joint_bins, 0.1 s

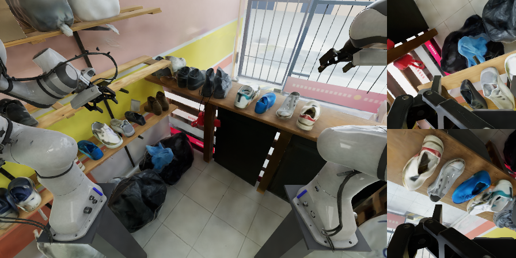R joints -3 -62 -8 -160 -3 126 -7, 349 -530 404, 47 1 -88, 1 100 2, 89. L joints -12 -30 16 -167 -24 154 0, 397 453 209, 31 -29 -91, -31 87 -38, 89. Camera -331 -22 720, 74 5 -67, 3 -100 -4

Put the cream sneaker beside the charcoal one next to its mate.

128 128 128 128 128 128 128 255 122 133 133 129 121 131 134 254
